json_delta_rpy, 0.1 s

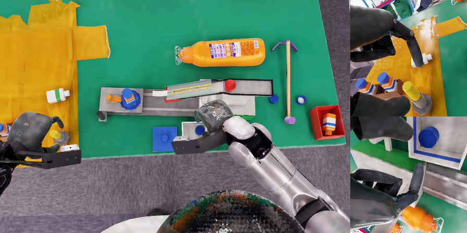R 345 -73 58, -1 15 -99, 92 39 5, 34, tips 26 122 119, 34 127 152, 23 95 76, -2 102 77, -25 106 74. L 308 335 133, 6 -16 -99, -98 16 -9, 45, tips 48 -119 121, 48 -137 149, 20 -97 66, 0 -104 68, -17 -108 66. Camera 145 9 985, 24 0 -97, -1 -100 0

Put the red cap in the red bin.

{"right": {"position": {"x": 0.0, "y": 0.0, "z": 2.4}, "grip": 0.39, "thumb": {"thumb_x": -0.1, "thumb_y": -0.7, "thumb_z": 1.2}}, "left": {"grip": 0.50}}
